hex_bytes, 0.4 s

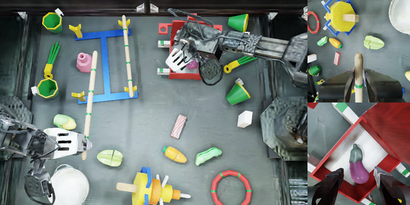R 113 845 378, 12 98 13, 74 -18 65, 49. L -167 703 76, 48 88 -3, -88 48 5, 9. Camera 908, 0 97 26, 100 0 0

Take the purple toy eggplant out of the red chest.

7FF7FA89780080080034F800800800800800800FFF
